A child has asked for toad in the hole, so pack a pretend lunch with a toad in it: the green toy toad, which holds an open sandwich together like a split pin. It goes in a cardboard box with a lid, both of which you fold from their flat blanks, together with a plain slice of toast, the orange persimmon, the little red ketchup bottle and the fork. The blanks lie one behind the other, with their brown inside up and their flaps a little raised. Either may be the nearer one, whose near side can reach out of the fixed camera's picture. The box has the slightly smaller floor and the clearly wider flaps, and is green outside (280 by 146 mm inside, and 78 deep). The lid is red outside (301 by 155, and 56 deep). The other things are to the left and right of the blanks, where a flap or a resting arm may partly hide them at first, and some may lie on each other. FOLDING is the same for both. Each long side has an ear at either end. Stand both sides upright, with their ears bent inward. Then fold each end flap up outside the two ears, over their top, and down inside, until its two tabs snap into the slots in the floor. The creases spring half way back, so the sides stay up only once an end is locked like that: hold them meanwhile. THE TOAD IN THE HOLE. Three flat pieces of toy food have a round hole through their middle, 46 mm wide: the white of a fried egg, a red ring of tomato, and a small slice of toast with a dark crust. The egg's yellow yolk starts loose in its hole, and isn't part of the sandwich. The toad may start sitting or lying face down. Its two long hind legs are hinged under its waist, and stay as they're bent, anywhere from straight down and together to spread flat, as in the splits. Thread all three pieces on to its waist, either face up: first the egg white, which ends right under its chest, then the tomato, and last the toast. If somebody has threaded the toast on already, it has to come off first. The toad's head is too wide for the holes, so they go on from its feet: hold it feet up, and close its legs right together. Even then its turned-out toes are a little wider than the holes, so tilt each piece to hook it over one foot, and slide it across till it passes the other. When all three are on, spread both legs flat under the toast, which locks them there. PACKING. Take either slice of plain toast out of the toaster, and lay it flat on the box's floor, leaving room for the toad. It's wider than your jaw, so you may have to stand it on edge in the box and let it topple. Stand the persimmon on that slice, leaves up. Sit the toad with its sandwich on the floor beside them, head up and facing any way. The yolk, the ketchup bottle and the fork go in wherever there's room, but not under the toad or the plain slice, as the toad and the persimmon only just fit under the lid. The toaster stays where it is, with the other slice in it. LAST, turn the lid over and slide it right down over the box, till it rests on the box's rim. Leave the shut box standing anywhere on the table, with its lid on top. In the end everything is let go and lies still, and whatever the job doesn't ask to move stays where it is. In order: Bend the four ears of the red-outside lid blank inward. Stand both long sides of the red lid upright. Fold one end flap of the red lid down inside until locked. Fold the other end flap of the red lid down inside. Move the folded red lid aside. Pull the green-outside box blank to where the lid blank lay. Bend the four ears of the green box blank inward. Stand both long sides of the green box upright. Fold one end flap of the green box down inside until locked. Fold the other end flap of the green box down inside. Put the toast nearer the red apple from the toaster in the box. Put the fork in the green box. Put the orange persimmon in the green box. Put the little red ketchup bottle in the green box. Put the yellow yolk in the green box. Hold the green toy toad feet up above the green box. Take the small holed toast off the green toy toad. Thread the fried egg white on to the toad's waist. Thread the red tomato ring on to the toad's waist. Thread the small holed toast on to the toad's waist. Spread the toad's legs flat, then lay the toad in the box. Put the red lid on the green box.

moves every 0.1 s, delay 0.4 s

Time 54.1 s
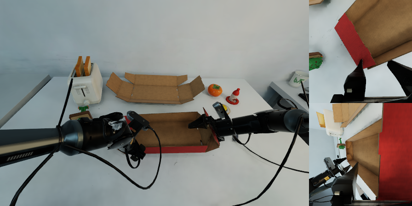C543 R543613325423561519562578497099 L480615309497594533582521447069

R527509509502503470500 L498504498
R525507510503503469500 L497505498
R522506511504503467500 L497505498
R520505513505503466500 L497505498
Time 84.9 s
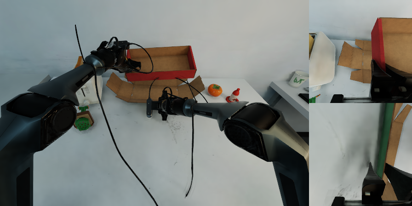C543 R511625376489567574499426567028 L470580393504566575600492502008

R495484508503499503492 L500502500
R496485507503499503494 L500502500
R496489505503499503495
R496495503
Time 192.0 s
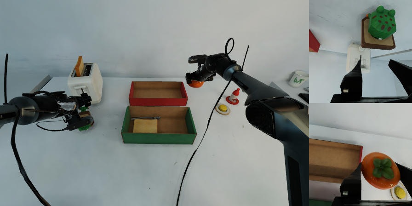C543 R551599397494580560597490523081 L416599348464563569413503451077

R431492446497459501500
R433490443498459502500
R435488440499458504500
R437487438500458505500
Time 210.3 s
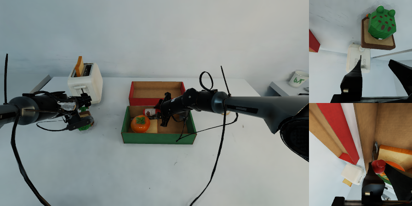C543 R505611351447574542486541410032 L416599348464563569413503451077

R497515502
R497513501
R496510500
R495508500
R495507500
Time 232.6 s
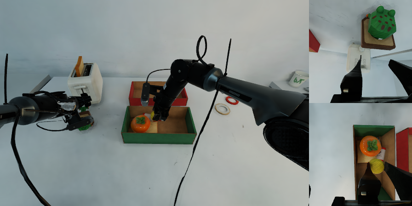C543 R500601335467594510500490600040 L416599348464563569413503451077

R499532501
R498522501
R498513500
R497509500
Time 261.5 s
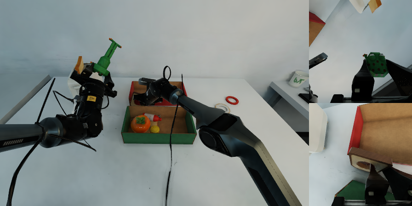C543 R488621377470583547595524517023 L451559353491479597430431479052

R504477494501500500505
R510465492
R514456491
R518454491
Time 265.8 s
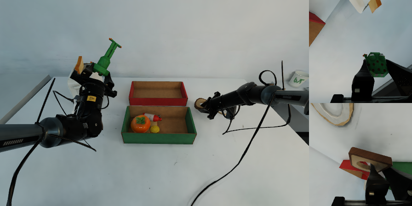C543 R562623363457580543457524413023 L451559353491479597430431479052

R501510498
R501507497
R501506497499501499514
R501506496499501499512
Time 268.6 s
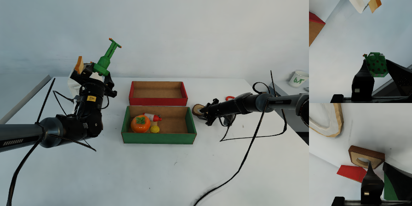C543 R565626360460580544457526414034 L452559353492479598430431480052

R512477511517479487508 L534499486500509501490
R517482515524470480512 L529499485500508500490
R518483517526468478508 L529499483500508500490
R519483518527468476511 L528497482501508500490
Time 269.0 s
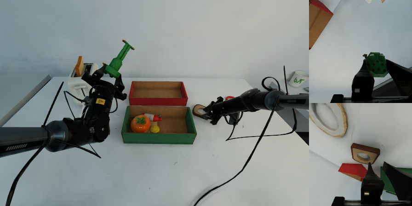C543 R567620358460581544462529412039 L467559350506480598428431490052

R521485518527469475508 L527495482501508500490
R523486518526470474512 L526494482501507499490
R524488517525471473508 L526494482501507499490
R525490516524472471512 L525495483501507499490
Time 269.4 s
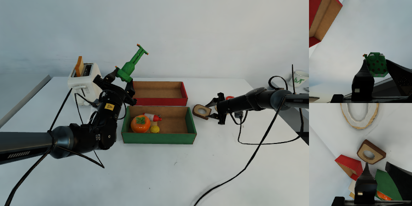C543 R571618361461579548499551414052 L476560346514481597428430497052

R526491515524472470508 L524495483501507499490
R527491514523473469512 L525495483501508499490
R527492512521473468508 L526495482501508499490
R528492512520474467512 L526495482501508499490
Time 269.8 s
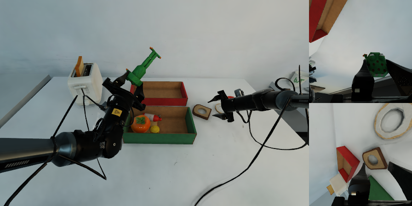C543 R577615365465576556543565438066 L485560341523481595428430503052

R528492511519474466508 L527495482501508499490
R529492510518474465512 L527495483501508499490
R529493509517474464508 L527495483501508499490
R530493508516475464512 L528495483501508499490
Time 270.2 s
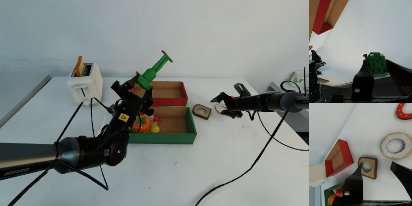C543 R585615369473572563583551477083 L495560335533481593429431511052

R530493508515475463508 L530495484501508499490
R522493506511484475505 L521495489501506499490
R513493505507492487500 L512495494501503499490
R506493504504498497500 L506496498
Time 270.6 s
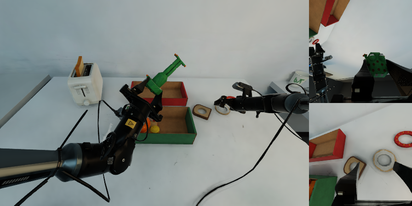C543 R593614370480570569598516512097 L503560330540481589430431517052

R503493504 L505496498
R502493504 L504496499
R502492504 L503495499
R502492504 L503495499
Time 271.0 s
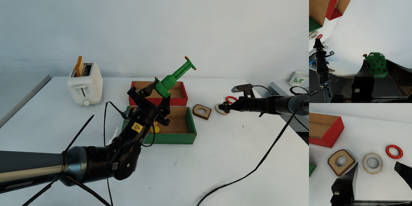C543 R597615370485569571597498523099 L506560328543480588430431519052

R501492504 L503495499
R501492504 L503495499
R501492504 L503495499
R501492504 L503495499
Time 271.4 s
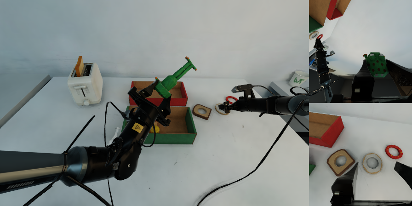C543 R598615370485569571597497523099 L507560328543480588430431519052

R501492504 L502496499
R501493504 L502498499
R501493504
R500494503
R499495502
R499495502
R499495502
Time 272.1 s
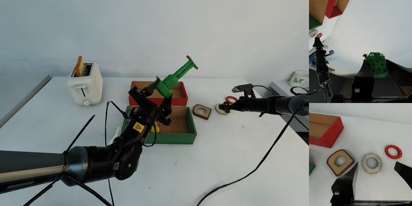C543 R598614371485568572597498523099 L507559328544480588430431519052

R499495502
R499495502
R499495502
R499495502
R499495502
R499495502
R500496502
R500497501
R500498501
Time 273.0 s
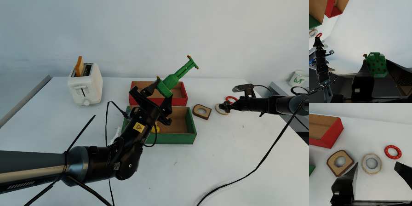C543 R598614371485568572597498522099 L507559328544479587430431519052

hold
hold
hold
hold
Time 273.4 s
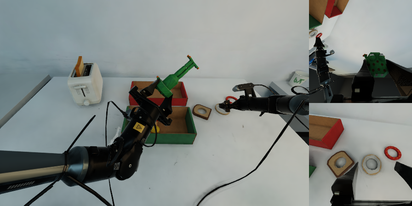C543 R598613372485567572597498523099 L507559328544479587430431519052

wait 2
R496507511
R494515519
R493518519
R495521511
R498521505
R500522502
R500521501
R500520499
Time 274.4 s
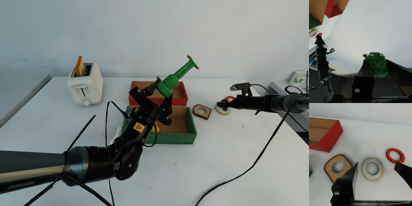C543 R597617376483567573597500522099 L507559328544479587430431519052

R499519498
R498518497
R498518496
R498517496497500499500
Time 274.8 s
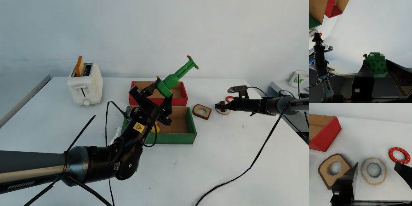C543 R597621378484566574598499522099 L507559328544479587430431519052

R498517496497500499500
R498517496497500499500
R498514496
R497512496
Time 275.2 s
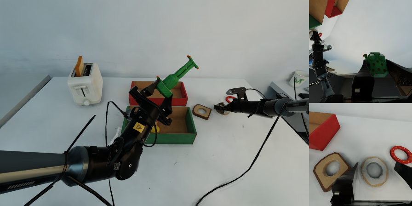C543 R597624378484566574598499522099 L507559328544479587430431519052

R497510495
R497510495
R497510495498499499500
R497510496
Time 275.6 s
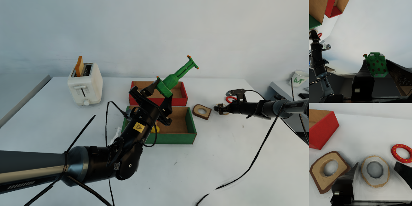C543 R598625378484566574598499521099 L507559328544479587430431519052

R497510496
R497510496497499499500
R497509496
R497509496
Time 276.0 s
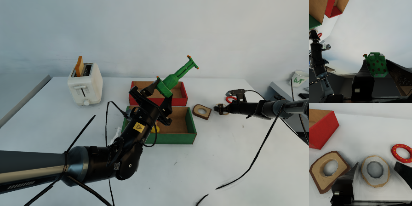C543 R598625378484566574598499522099 L507559328544479587430431519052

R497508496
R497508496
R498508496
R498508496
R497508496
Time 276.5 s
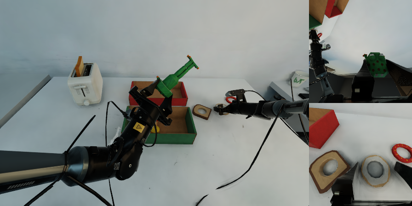C543 R597626378484566573598499522099 L507559328544479587430431519052

R497508496
R497508496
R497508496
R496509495495500498500
R496510493493500498500
R496509494494500498500
R498505497496500498500
R499503498498500499492
R499503498499500499492
R499503498499500499485
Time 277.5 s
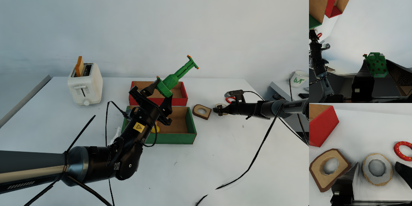C543 R596628377485569570597499522099 L507559328544479587430431519052

R499503499499500499485
R499503498499500499485
R499503498499500499485
R499503498499500499485
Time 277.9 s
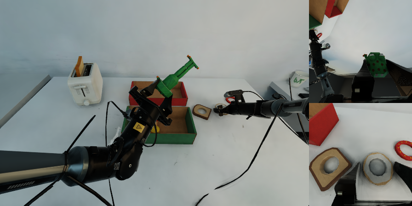C543 R597628377485570570597499522087 L507559328544479587430431519052

R499503498499500499485
R499504498499500499492
R499503498499500499492
R500490500499500499492
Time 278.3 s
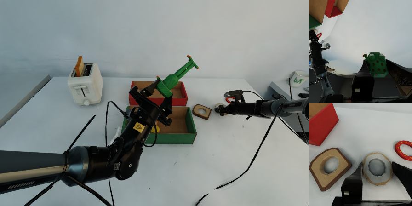C543 R597628377485570570597499522078 L507559328544479587430431519052

R502477501
R502459501
R501445501
R499459501
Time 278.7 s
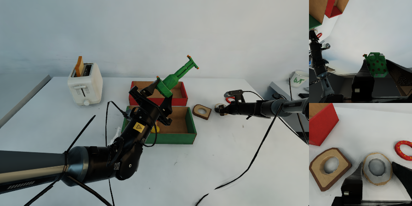C543 R596627376485570570597499522078 L507559328544479587430431519052

R499478500
R499494499
R499498499
R500498500
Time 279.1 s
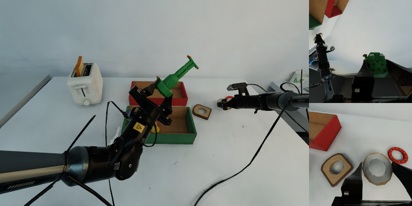C543 R597614377485570570598499522078 L507559328544479587430431519052

R500498500
R500498500
R500498500
R500498500
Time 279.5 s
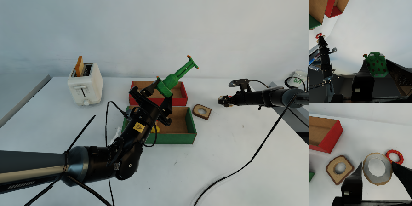C543 R596613377485570569597499523078 L507559328544479587430431519052

R500497500
R500497500
R500498500
R500497500
R483474497502504510490
R466450494502509521490
R453433488502511530490
R446430483501511534490
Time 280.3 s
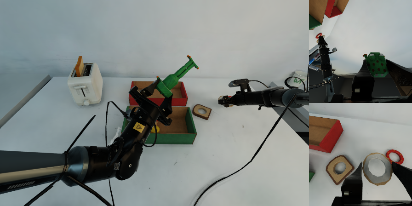C543 R596613377485571569597498523078 L507559328544479587430431519052

R445434475498509535490
R446437471496508536490
R447438466494507536490
R448439463493506536490
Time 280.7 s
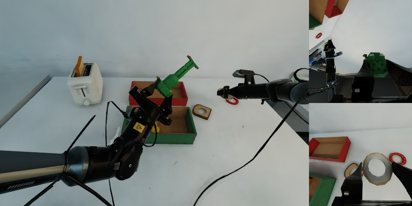C543 R586594375475563574596524512078 L507559328544479587430431519052

R450441458491504535490
R451443454490503535490
R452447448487502534490
R453449445486501534490
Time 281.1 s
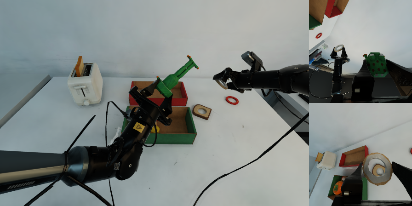C543 R568569363457552574578563501078 L507559328544479587430431519052

R456452440484499533490
R459455437483498531490
R462459433481497530490
R463462430480496529490
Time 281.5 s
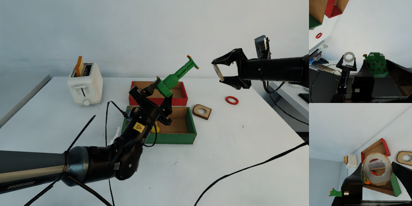C543 R555553349443543571553584492078 L507559328544479587430431519052

R476477452485497520490
R487490476491498511490
R496500494496499504490
R498502500
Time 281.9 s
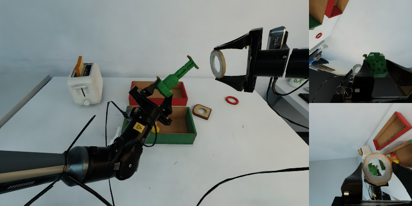C543 R541537325427533560521594474078 L507559328544479587430431519052

R499502500
R499502500
R499502500
R499502500
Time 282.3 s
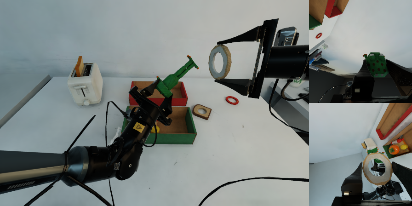C543 R539535321425531558516594470078 L507559328544479587430431519052

R499502501
R499501501
R499501500
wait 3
R497507512500501501490
R495513523500502502490
R494518534501503502490
R494520539501504501490
R494517536501504500490
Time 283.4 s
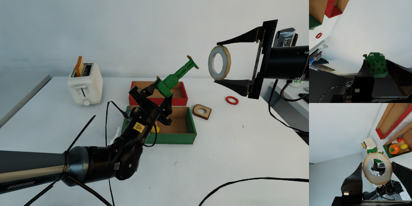C543 R539535321424531557515594469078 L507559328544479587430431519052

R494514532501503500490
R495509522
R495504515
R491500508503501499490
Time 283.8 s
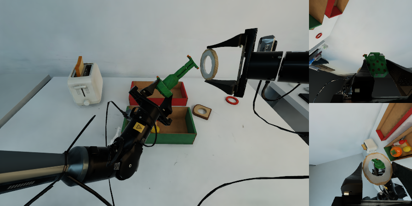C543 R536541331425530559512594468078 L507559328544479587430431519052

R486499505
R486498504
R488498505
R491496506501501498490
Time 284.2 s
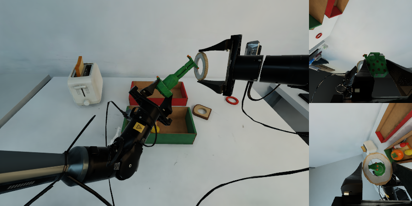C543 R534545335425530559512594467078 L507559328544479587430431519052

R492494507501501496490
R494493507502500491490
R495493507503498487490
R496495506503497484490
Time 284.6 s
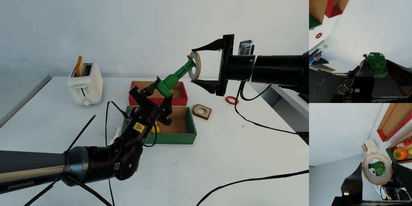C543 R528544335425530559513594469078 L507559328544479587430431519052

R496497504502496483490
R495500502502495481490
R495501502502494479490
R495502502502494479490
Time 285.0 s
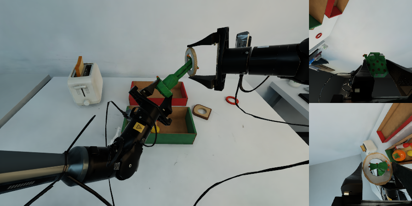C543 R527541337427536558523593471078 L507559328544479588430431519052

R495503502502494479490
R495504501502494480490
R496504500502494481490
R496506500502495483490
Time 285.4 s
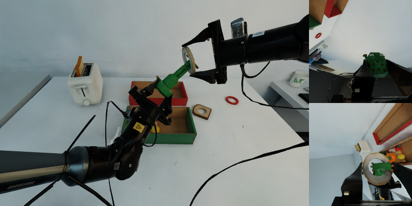C543 R525541337432550554544586475078 L507559328543479588430431518052

R497508500502496485490
R497514499502498489490
R497517498502499493490
R489522497502500496490
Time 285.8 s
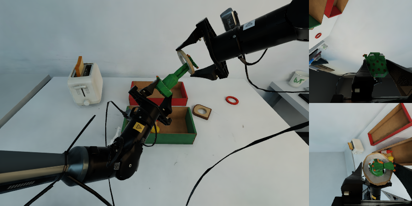C543 R523542336441564549564574481078 L507559328543479588430431518052

R484520496503501498490
R486512498504501500490
R487507500504502501490
R488505500504501501490
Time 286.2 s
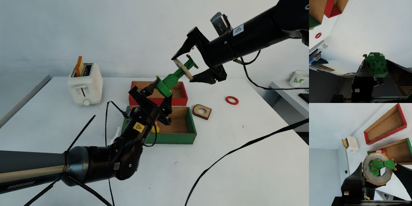C543 R521548334445569547570569482078 L507559328543479588430431518052

R488504500504501500490
R490504500504501500490
R492502502504501501490
R493501502504501501490
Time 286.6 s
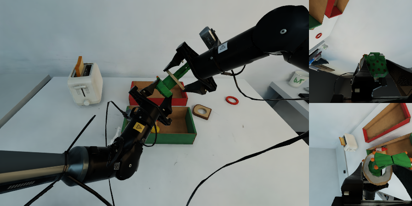C543 R515554331445569547571568482078 L507559328544479588430431519052

R494500502504501501490
R496498503503501500490
R496498503503501500490
R495499502503501500490
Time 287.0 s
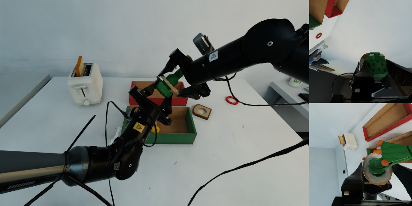C543 R513557330445569547570569482078 L507559328544479588430431519052

R495499503504500500490
R495499502503500501490
R496499502
R496499502
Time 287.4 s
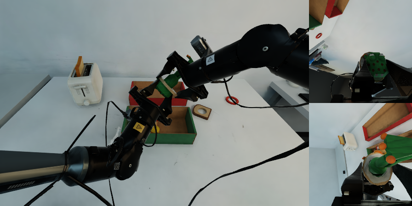C543 R512557330446569548570568481078 L507559328544479588430431519052

R497499502
R497499502
R497499502
R497499502
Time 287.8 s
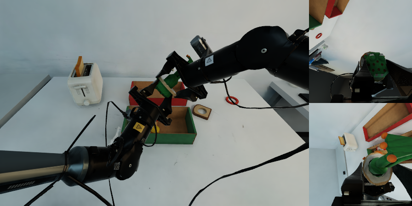C543 R512557330446569549570569481078 L507559328543480588430431519052

R497499502
R497499501
R497500501
R498500500
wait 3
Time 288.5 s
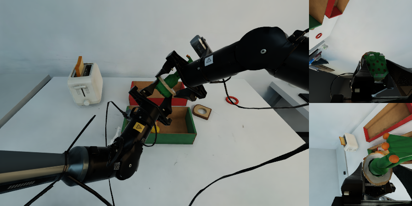C543 R511557331445568549570569482078 L507559328543480588430431519052

hold
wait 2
R499501500500500499523
R499501500500500500523
R500501501500500500515
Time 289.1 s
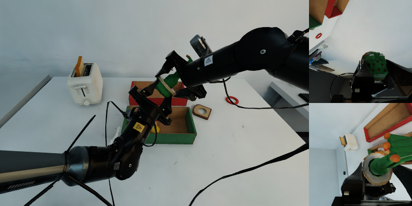C543 R511557331445567550570569483078 L507559328543480588430431519052

R503501503
R504500503
R504500504
R504499504
